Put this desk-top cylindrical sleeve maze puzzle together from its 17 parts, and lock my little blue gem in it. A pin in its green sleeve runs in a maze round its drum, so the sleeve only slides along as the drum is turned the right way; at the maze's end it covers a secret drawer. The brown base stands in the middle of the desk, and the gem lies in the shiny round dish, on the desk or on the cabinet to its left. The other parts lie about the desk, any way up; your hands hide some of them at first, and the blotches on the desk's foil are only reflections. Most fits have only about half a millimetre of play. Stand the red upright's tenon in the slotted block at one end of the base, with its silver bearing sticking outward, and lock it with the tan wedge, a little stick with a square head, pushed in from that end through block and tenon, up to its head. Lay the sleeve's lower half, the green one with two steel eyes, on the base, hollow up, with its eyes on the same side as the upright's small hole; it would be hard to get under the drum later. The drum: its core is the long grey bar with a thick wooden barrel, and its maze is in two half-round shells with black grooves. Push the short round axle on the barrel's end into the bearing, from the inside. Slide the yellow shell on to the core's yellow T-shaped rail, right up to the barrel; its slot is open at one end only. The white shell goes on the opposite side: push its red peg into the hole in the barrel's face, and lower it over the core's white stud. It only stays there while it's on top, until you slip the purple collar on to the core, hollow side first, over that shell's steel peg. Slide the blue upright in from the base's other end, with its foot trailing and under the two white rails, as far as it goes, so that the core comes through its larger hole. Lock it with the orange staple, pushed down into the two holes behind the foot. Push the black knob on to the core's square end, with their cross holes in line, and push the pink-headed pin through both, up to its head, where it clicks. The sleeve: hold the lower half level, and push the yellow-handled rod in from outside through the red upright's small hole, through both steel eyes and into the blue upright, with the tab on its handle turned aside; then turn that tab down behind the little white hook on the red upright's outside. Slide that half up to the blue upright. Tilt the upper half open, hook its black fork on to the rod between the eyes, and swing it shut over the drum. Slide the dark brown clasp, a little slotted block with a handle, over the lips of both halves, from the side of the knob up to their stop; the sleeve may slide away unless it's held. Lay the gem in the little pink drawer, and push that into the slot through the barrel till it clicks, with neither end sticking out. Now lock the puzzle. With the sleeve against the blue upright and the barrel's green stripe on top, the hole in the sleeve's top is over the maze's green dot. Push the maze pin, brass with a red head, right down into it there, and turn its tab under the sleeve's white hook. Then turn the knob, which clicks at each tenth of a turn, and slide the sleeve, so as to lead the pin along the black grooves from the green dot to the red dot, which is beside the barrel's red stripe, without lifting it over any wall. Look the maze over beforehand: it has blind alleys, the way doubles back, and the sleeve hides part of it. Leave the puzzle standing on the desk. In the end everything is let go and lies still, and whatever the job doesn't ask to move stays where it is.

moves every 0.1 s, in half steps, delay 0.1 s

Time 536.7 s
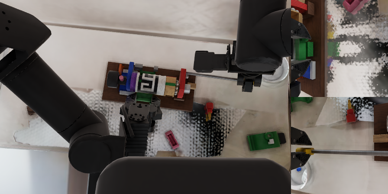C578 R570700304528596501514495599015e585568281 L497704293507586550401501513044e432604292

R496500502
R496500502
R496500502
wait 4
R484500505 L498500500500498502490
R467500505 L496500502
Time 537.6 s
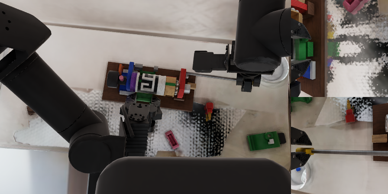C578 R569700304528596501514495599015e584568281 L497704293506586550401500512044e432604292

R457500509
R459500507
R476500504e496520506
R478500504e500522504
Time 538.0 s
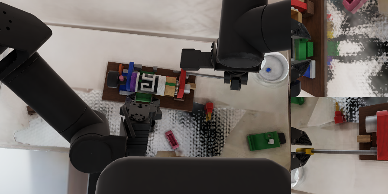C578 R561699305528596501513495599015e579570283 L497704293506586550401499512044e433604292

R474502502
R472502502
R486500503
R490500501 Le488504495
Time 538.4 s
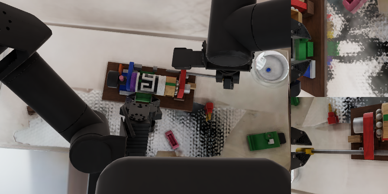C578 R557700306528596501514495599015e578573284 L497704293506586550401499512044e432604292

R490500501e506522500 Le488506495
R486500503e506526502
R482502501
R484502501
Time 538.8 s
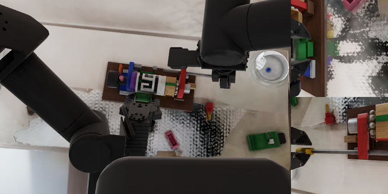C578 R555699306528596501514495599015e578575284 L497704293505587550401499512044e431604292

R488500501
R494500502
Re504510500
Re504508500
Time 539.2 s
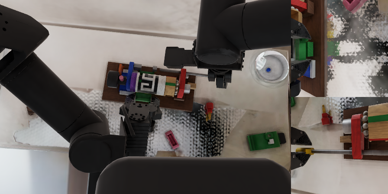C578 R553699306528596501514495599015e577576285 L497704293505587550401499512044e431604292

hold
hold
hold
R496500500
R490500501
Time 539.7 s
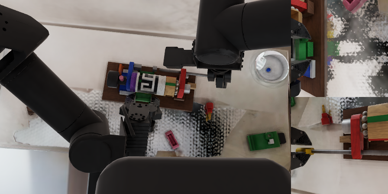C578 R553700306528596501514495599015e577577285 L497704293505587550401499512044e431604292

R488500503
R486500503
R486500501
R486500503
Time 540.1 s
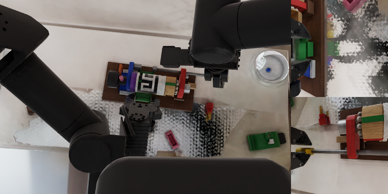C578 R551700306528596501514495599015e576578285 L497704293505587550401499512044e431604292

R486500503e498514502
R486500503e498514502
R482502503
R484500503
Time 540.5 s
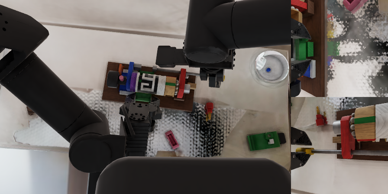C578 R548700307528596501514495599015e574579285 L497704293505586550401499512044e431604292

R484500503
R486500503
R488500503
R486500503
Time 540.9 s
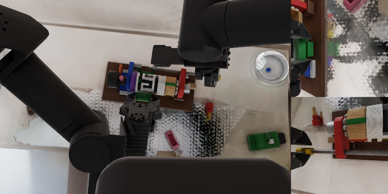C578 R545700307528596501514495599015e572580286 L497704293505586550401499512044e431604292

R486500503
R486500503
R488500501502500502490
R488500501
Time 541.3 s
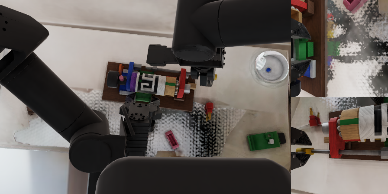C578 R543700307528596501514495599015e570581286 L497704293505586550401499512044e431604292

R486500503
R484498503
R484498503
R486500503
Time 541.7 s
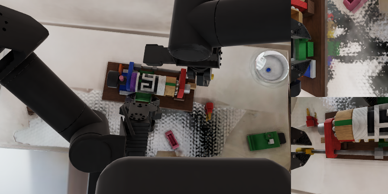C578 R540700308527596501514495599015e569581286 L497704294505586550401499512044e431604292

R484500503
R486500503
R492500503
R494500502
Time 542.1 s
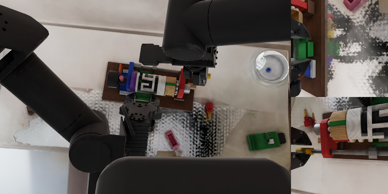C578 R539700308527596501514495599015e567581286 L497704294505586550401499512044e431604292

R494500502
R494500502
R494500502
R494500502
R494500502
R494500502
R500500502
R506500500
R506500500
R506500500
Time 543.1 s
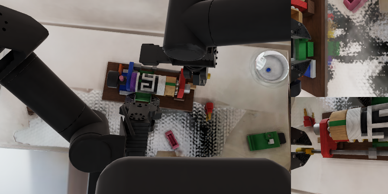C578 R539700308527596502514494599015e567581286 L497704294505586550401499512044e431604292

R504498500
R500498500
R494498502
R492498501
R492500501
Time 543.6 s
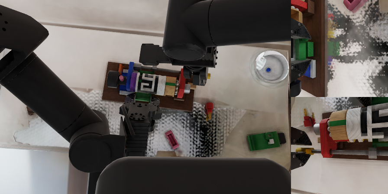C578 R539700308528596501514495599015e567581286 L497704294505586550401499512044e431604292

R494500502
R494500502
R494500502
R494500502
R494500502
R494500502
R494500502
R492500501498498502490 L502500500500502498490
R490500499 L502498500500504496490
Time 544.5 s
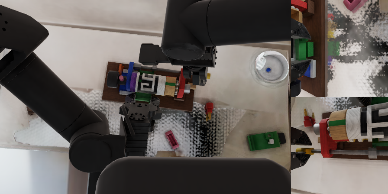C578 R538700308528596501514495599015e566582286 L497704294505586550401500512044e431604292

R484500501
R482498501
R490498499
R492500499
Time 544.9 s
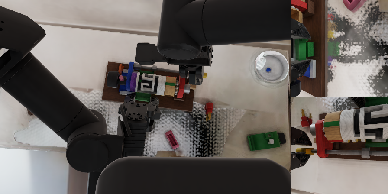C578 R536700308527596501514495599015e565582287 L496704294507586550401501513044e430604292

R488500501
R492500499e500510500
R494500500e502510500
R490500499
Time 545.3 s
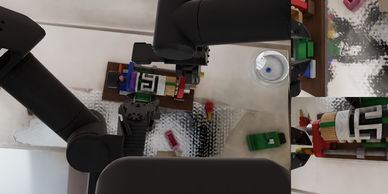C578 R534700309527596501513495599015e563583287 L496704294507586550401501513044e430604292

R492500499
hold
hold
hold
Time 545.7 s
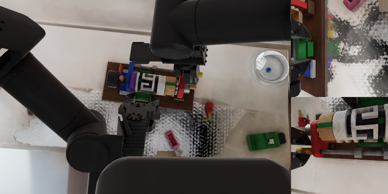C578 R533700309527596501514495599015e563583287 L496704294507586550401501513044e430604292

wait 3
R496500500
R492500499
R492500501 L502500500500500500516
R494500500 L500500500500500500516
L500500500500500500514
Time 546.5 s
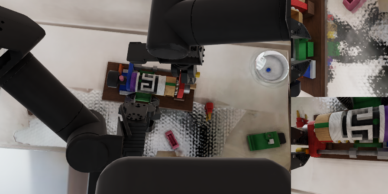C578 R531700309527596501513495599015e561584287 L497704293508586550401501514048e430604292

L500500500500500500506
R498500500494500500490 L496472494488500503500
R498500500490500501490 L493442489476500504500
R498500500492500501490 L502440502482500501500
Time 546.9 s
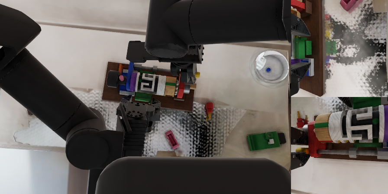C578 R531700309527596498514498599015e560583287 L495702291506590543401500514057e427600292

R500500500492500501490 L479454514488498499500
R500500500490500501490 L451464516486498501500
R500500500492500501490 L446462522488498503500
R500500500492500501490e502508500 L446462526490498503500
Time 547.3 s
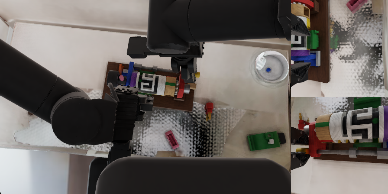C578 R531700309526596492514505599015e559583287 L489693292505595532401501514057e416588289

R498500500490500501490e504510500 L444466526490498501500
R498500500492502501490 L446470526490498501500
L465480517494498502500
R500500500496500502490 L470484518496498502500
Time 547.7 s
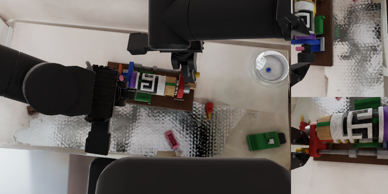C578 R531700309526596486514510598015e559583287 L479688296504597524401501514057e405578283

R500500500494500502490 L469486512494498502500
L469486516496496502500
R500500500496498500490e508514501 L475488512496498502500
Re512516499 L479492508e491480489
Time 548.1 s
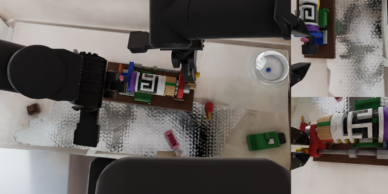C578 R531700309526595484514513598015e559584287 L474685297503598521401500513057e401575279

L483492509
R500500498498502502490 L483494507498498502500
L486494505
R500500498496500502490 L485494507496498500500
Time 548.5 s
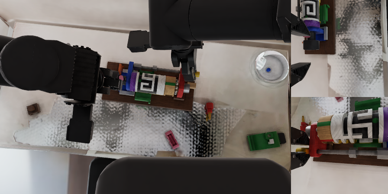C578 R531700309525595483513514598015e560585287 L471684298503598519401500513057e399572277

L486494505
R500500498494500502490e504508500 L491496507
R500500498492500501490e502510500 L496500502
R500500498494502502490
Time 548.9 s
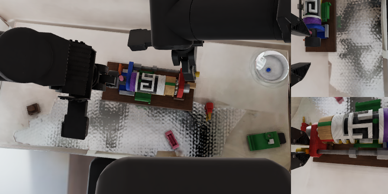C578 R531700309525595480513518598015e560586287 L469683299503598518401501513057e398571276

hold
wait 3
R504500498
R506502496
R506502498500500498514
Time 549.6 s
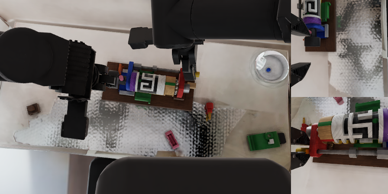C578 R531700309524595478513519597015e560586287 L469683299503598518401501512057e398571276

R504500498498500498512
R504500498498500498510
R510500503
R510500503
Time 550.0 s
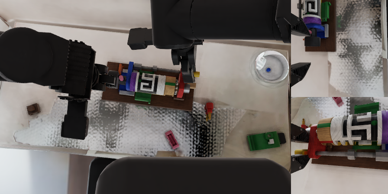C578 R530700308524594477513521597025e560586287 L469683299503598518401501512057e398571276

R508500503
R508500503
R508500503
R508500501
R516500501512500499500
R522500500522500502500
R519502491518502505500e559518495
R513502491512502503500
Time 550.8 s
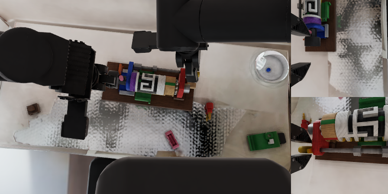C578 R533700310523596487513510599025e566588286 L469683299503598518401501512057e398571276

R511502491522500504500
R511502493534500507500
R509504487534500507500
R505506488534500505500e541536483
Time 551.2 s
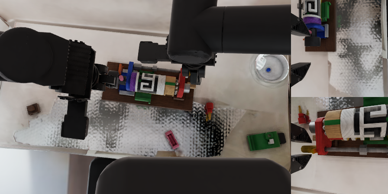C578 R535700310521598508512489599025e576595284 L469683299503598518401501512057e398571276

R501506488534498503500e527516488
R510502499538498499500
R510506495538496499500
R509508491536496499500e515506493
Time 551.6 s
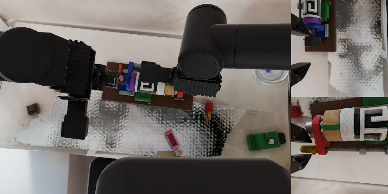C578 R535699311518591539511459591025e583601281 L469683299503598518401500512057e398571276

R509508489534496499500e508500497
R510502497536496497500
R507504493536496499500
R507508491536496499500
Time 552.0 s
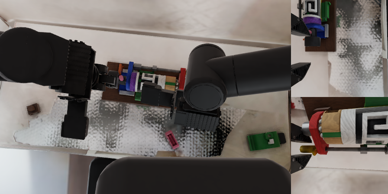C578 R535699311517576563510436576025e584605279 L469683299503598518401500512058e398571276

R507508489518498499475
R507508489502498498475e498498502
R504502498500500500483e498488506
R504502498500498498485
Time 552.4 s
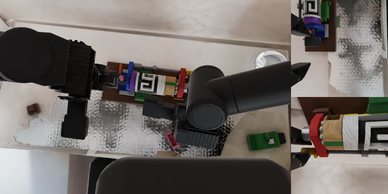C578 R536700310516571569510429570016e585608278 L469683299503598518401500512058e398571276

R504500498500498498486
R504502498500500500486
R502502498
R504500496
R504500496
R504502498
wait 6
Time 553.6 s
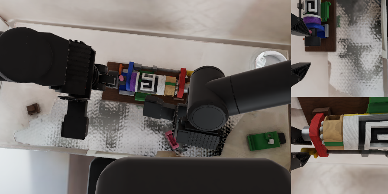C578 R536700310516570569510429570016e585607278 L469683299503598518401500512058e398571276

R498500496486498501490
R494498496472498502490
R494498496466498503490
R496498498465500505490
R496498498467500505490
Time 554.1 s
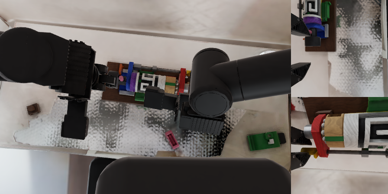C578 R535700310514582555510443582016e586601280 L469683299503598518401500512058e398571276

R496496498470500504490
R496496498472500504490e493456509
R496496498474500504490e491456509
R498496498476498502490
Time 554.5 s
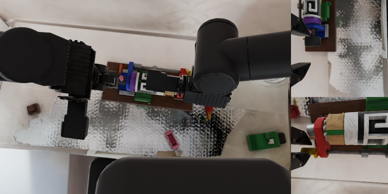C578 R535700309511593536512463592016e587594281 L469683299503598518401500512058e398571276

R496496498478498502490
R496496498478500502490
R496498498478500502490
R496498500480500502490
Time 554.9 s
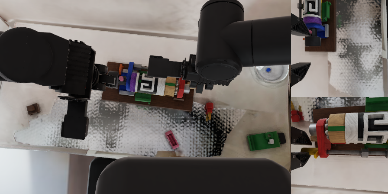C578 R535700309509598519512479597016e586588282 L469683299503598518401500512058e398571276

R496498500480500502490
R496496500480498502490e483472507
R496496500480498502490e481474507
R498496498480500502490
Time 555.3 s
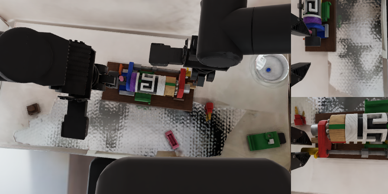C578 R535700308507600504512495599016e584584283 L469683299503598518401500512058e398571276

R498498500478500502490
R498498500478498502490
R498498500480498500490
R498498500482500501490
